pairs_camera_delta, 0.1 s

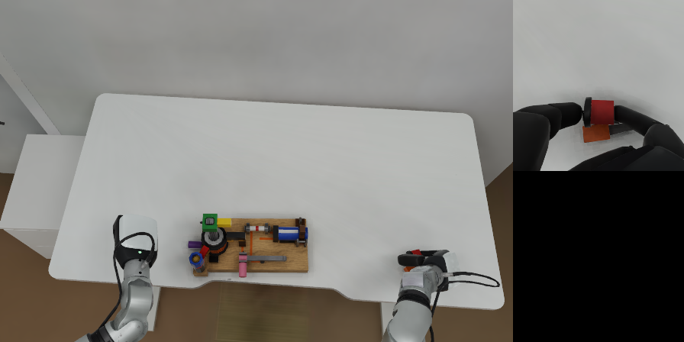R 412 221 1168, -25 -2 97, 95 -19 25, 30, tips -11 89 192, -12 135 195, -17 98 120, -37 101 116, -58 103 121. L -279 165 1066, -37 9 92, 17 -97 16, 32, tips -6 80 199, -5 127 203, 5 92 124, 26 97 121, 46 101 126. Camera 1193, 0 -45 -89

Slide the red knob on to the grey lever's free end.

R: position x=-28 y=-10 z=-12 rotation rx=+7.3 ry=-6.3 rz=-5.9 grip=-30 thumb thumb_x=+0 thumb_y=+0 thumb_z=+0 index index_x=+0 index_y=+0 index_z=+0 | L: position x=+0 y=+0 z=+0 rotation rx=+0.0 ry=-0.1 rz=+0.0 grip=+7 thumb thumb_x=+0 thumb_y=+0 thumb_z=+0 index index_x=+0 index_y=+0 index_z=+0
